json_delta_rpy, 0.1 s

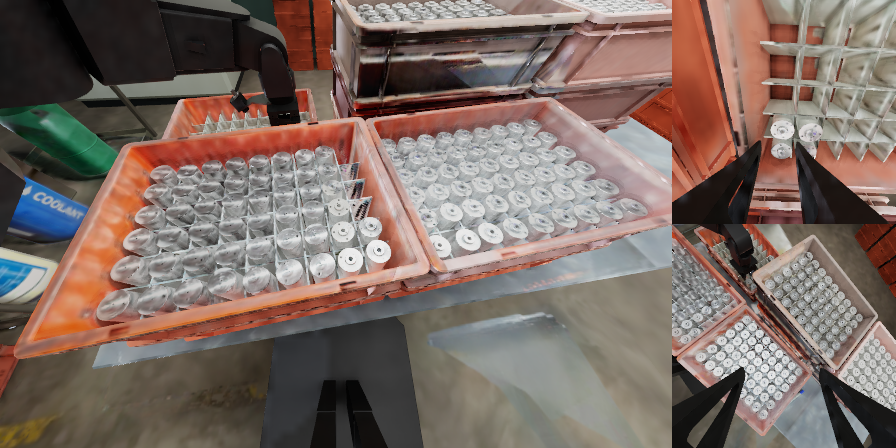R 532 -253 527, 45 33 -83, 81 -55 22, 84. L 664 145 130, -2 1 -100, 98 19 -1, 39. Base. Camera 218 25 444, 50 0 -87, 0 -100 0

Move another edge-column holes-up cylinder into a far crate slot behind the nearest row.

{"left": {"position": {"x": 0.4, "y": 1.0, "z": 23.9}, "rotation": {"roll": 0.0, "pitch": 0.0, "yaw": 0.2}}}
